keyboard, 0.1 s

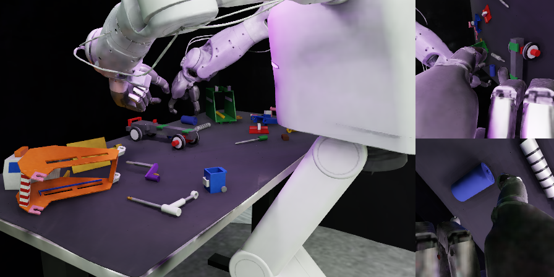R -78 278 1445, 22 87 45, 90 0 -45, 78, tips -50 -50 203, -49 -141 201, -18 -75 99, 1 -78 91, 19 -87 80. L -120 156 1003, 77 45 45, -62 67 40, 28, tips -43 78 197, -42 113 197, -17 75 101, 3 76 93, 21 82 84. Camera 338, 0 26 97, 100 0 0

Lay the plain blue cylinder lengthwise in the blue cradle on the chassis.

R> f1 w1 e1 z2 L> z3
